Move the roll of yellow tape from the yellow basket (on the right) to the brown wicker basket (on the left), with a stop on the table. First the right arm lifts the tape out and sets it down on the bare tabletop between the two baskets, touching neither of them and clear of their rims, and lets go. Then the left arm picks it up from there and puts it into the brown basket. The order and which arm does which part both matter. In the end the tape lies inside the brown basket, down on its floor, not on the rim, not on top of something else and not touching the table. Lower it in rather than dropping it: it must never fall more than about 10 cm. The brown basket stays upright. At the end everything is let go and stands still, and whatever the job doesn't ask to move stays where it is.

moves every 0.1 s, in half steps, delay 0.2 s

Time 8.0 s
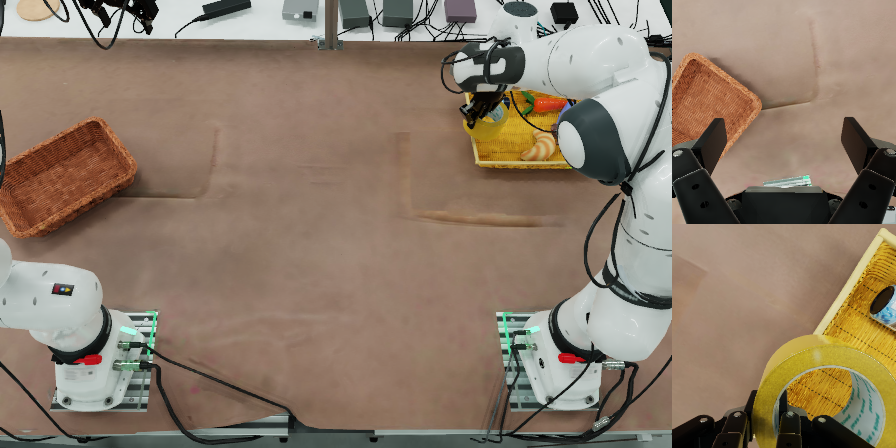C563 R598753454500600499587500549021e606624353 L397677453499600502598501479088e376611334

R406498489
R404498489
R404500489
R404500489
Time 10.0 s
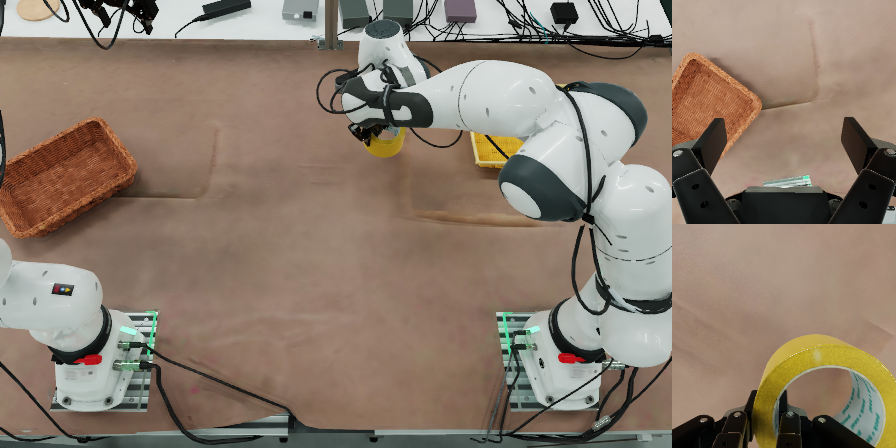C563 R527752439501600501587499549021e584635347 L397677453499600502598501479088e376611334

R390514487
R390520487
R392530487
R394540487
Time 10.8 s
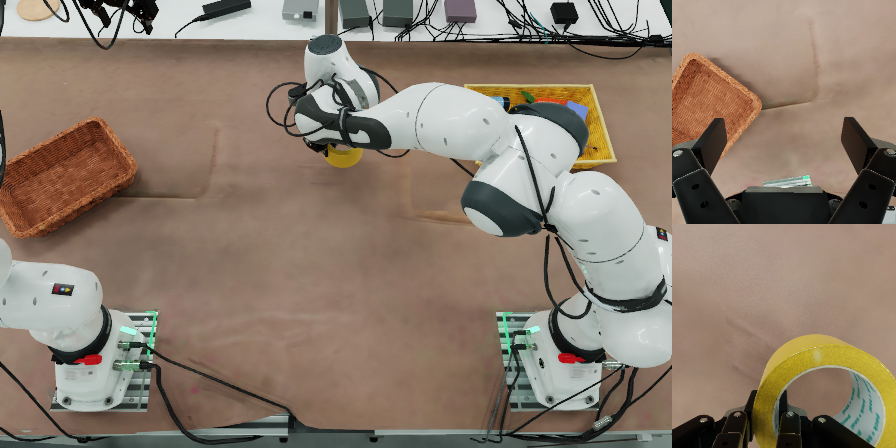C563 R500757434502600501587498549021e572648349 L397677453499600502598501479088e376611334

R464572502496502504490
R474558506496502506490
R476542508496504508490
R478532508496504510490
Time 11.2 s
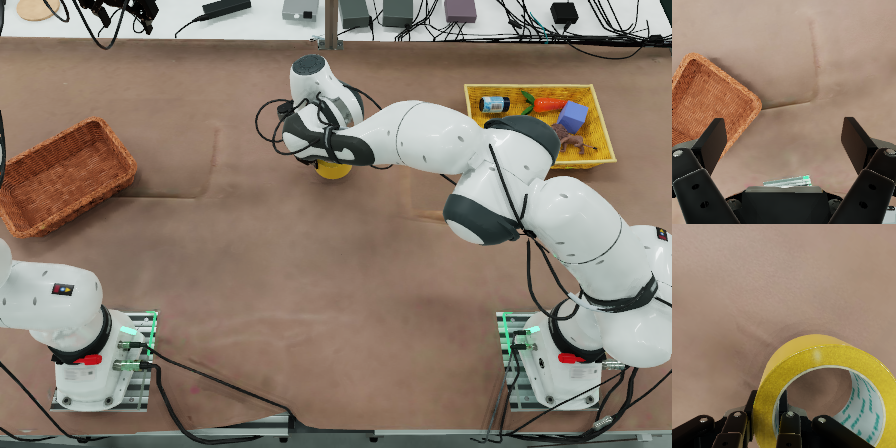C563 R495768432504600501587496550021e568658350 L397677453499600502598501479088e376611334

R478522508498504510490
R480520506498502510490
R480514504496502510490
R480512504496502510490
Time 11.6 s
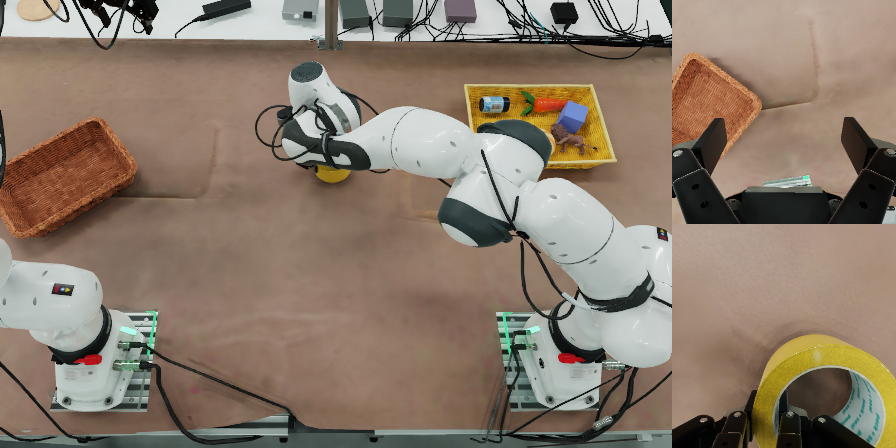C563 R494773433505600501587495549021e566661351 L397677453499600502598501479088e376611334

R480510504496502510490
R480510504496502510490
R480510504496502510524
R482510504496502510524
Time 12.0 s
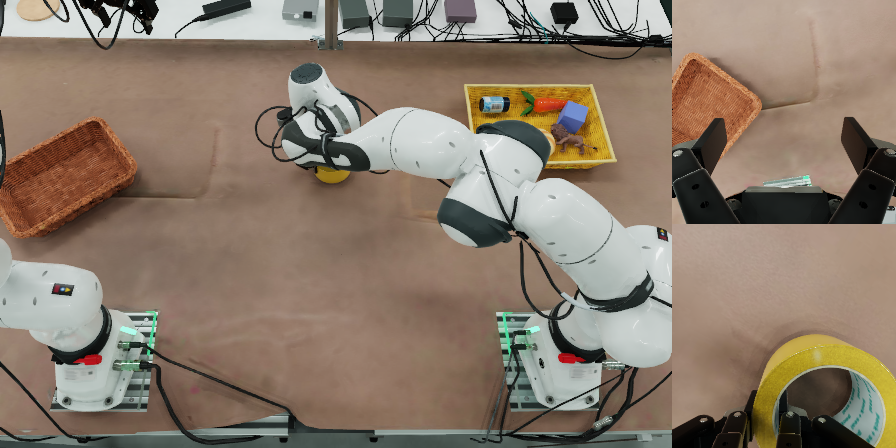C563 R494774433505600501587495549021e566662351 L397677453499600502598501479088e376611334

R486488506498502508524
R492464504498500506516
R506422500
R522384494
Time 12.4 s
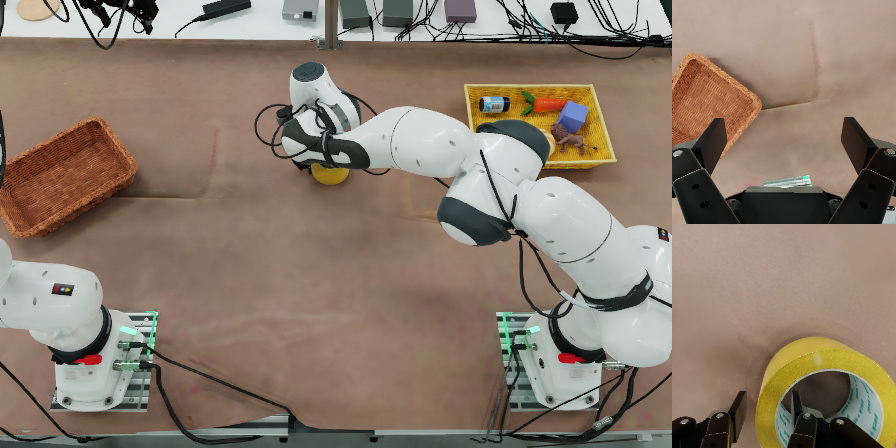C563 R492773433502600501588498548043e567662352 L397677453499600502598501479088e376611334

R566366487496498500540
R604362483496498498540
R602404475496498496540
R623418464496496494531
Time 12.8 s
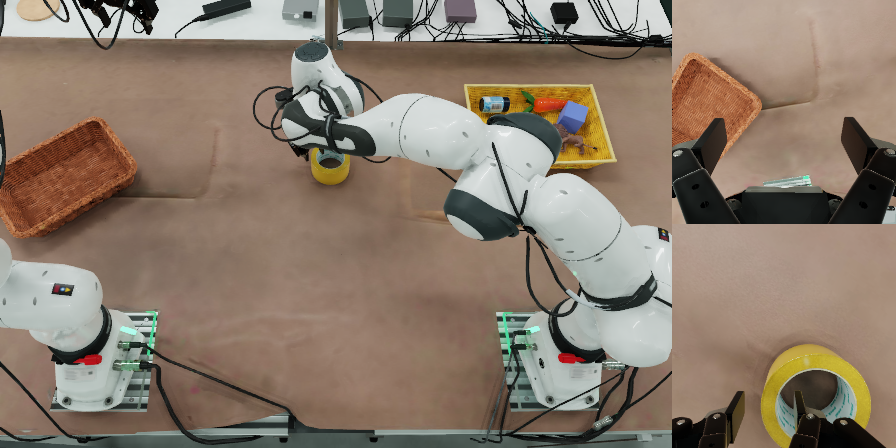C563 R492760437498600502588501547051e570656352 L397677453499600502598501479088e376611334

R635426460496496492518
R649420462498496492505
R657410462498496494500
R621432462498496496500
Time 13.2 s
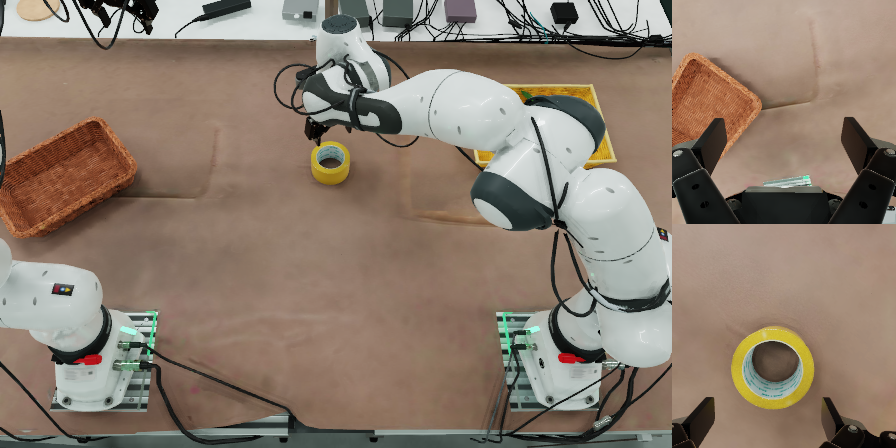C563 R506746438498600501588502547088e577642348 L397677453499600502598501479088e376611334

R619430458498494496500
R625428458498494496500
R639420462498494496500
R649412460496494496500
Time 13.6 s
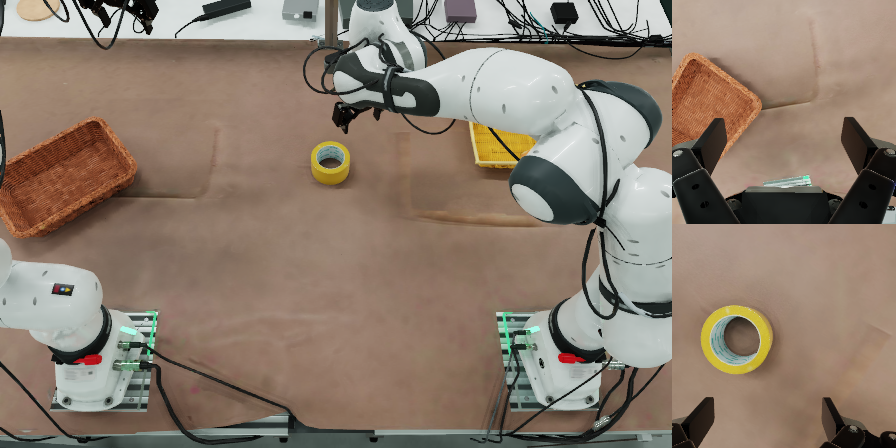C563 R522734438499600501589501546088e588629344 L397677453499600502598501479088e376611334

R643414456494494498500
R633420452494494498500
R603442451494494500500
R577462453494494498500
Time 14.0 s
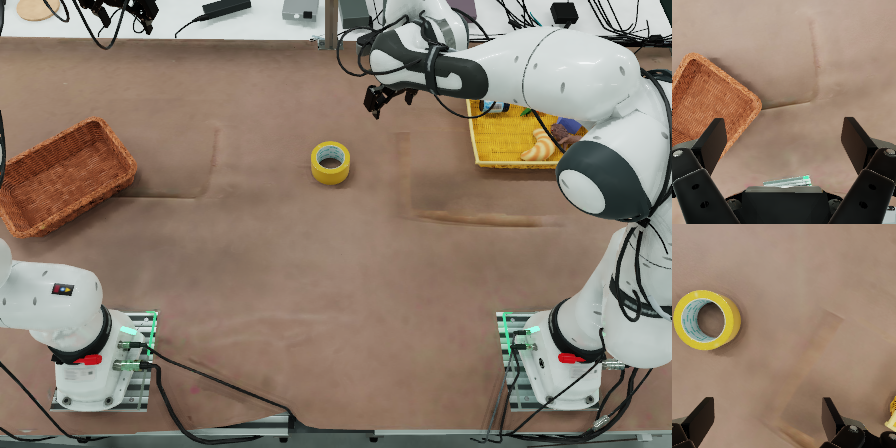C563 R541721439500600502589499546088e600620340 L397677453499600502598501479088e376611334

R549484455496494498500
R529500460496494496500
R518508464496494496500
R516510468498494494500
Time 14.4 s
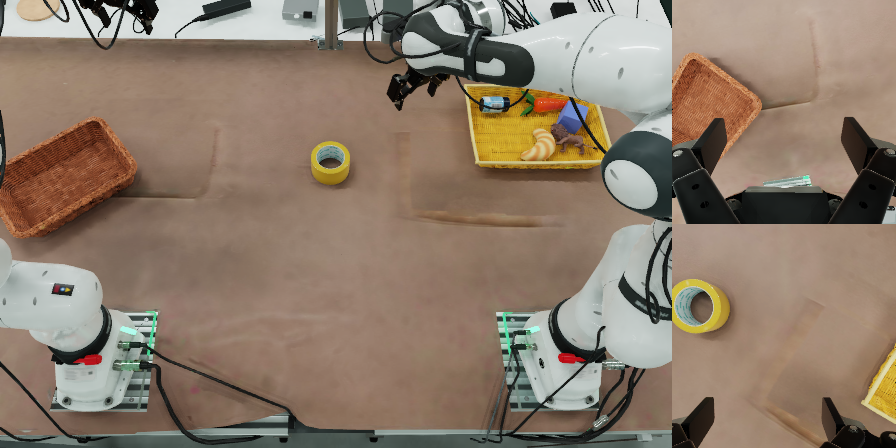C563 R550713437498600501589501546088e610615337 L397677453499600502598501479088e376611334

R516508472498494496500
R518506474498494496500
R514504476
R510498480
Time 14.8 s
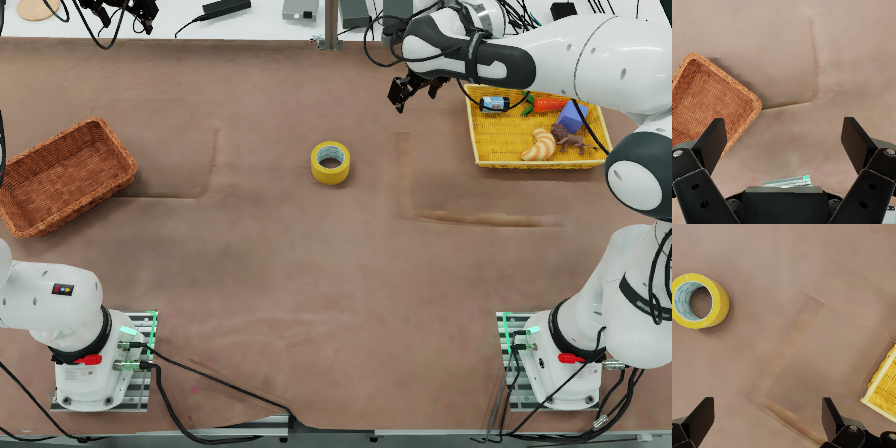C563 R551714436499600501588500547088e611615337 L397677453499600502598501479088e376611334

R506496488
R504496494
hold
hold
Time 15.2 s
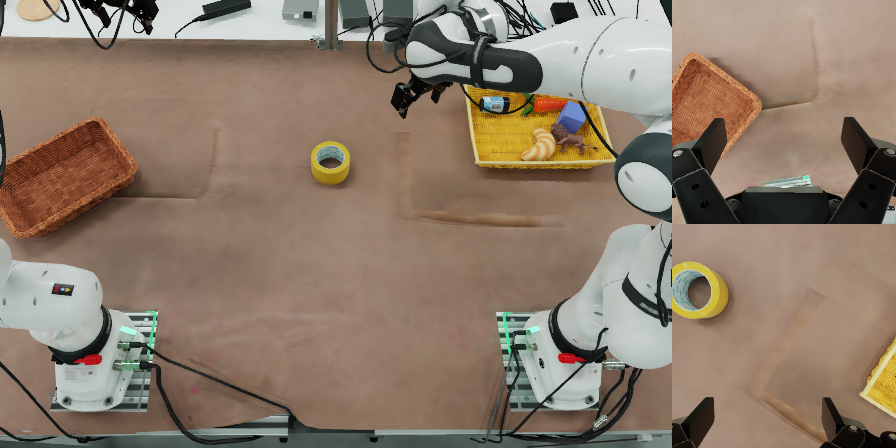C563 R553714433500600500587500549088e613614336 L397677453499600502598501479088e376611334

R498502504
R498502506
R498502506
R498502506
R498502506
R498502506
R498502506
R498502506 L520514508e504502512
R498502506 L574556529e515512540
R498502506 L657620550e537528581
R498502506 L751694557498498498500e568552621
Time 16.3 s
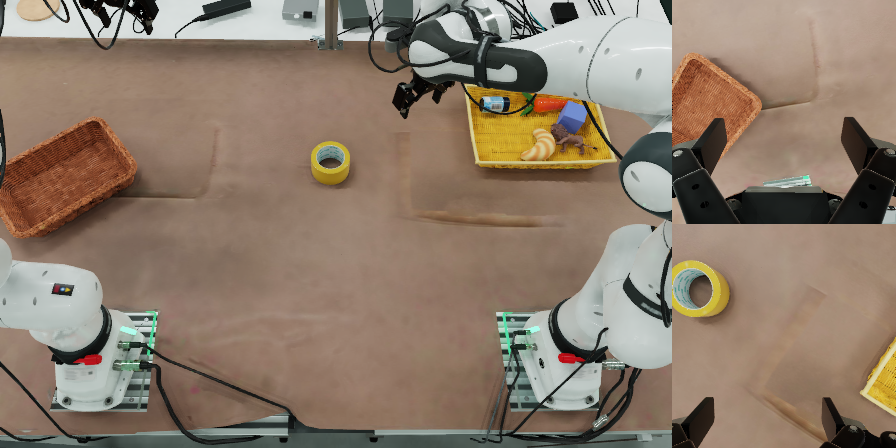C563 R553714433500600500587501549088e614614335 L398677454499600502598501479088e377611335

R496500506 L711668543e563546605
R496500504 L750710521e590568615
R498500504 L658636516e565552579
L704672493e593572579
